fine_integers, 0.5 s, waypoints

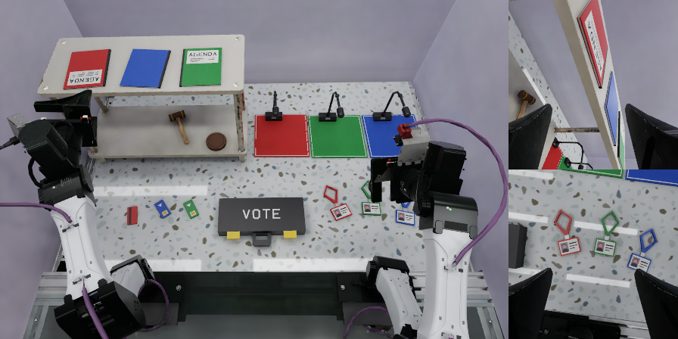R 199 -311 237, 73 10 -68, 14 -99 1, 87. L 342 395 354, 97 23 -12, 17 -23 96, 81. Camera -176 -5 964, 49 2 -87, 0 -100 -2
19924,-31067,23704,-28244,-1949,-12422,8660,34187,39479,35420,14005,13534,14805,8149

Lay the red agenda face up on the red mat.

19900,-31070,23740,-28236,-1952,-12467,8660,34268,40706,36144,13494,13813,15059,8048
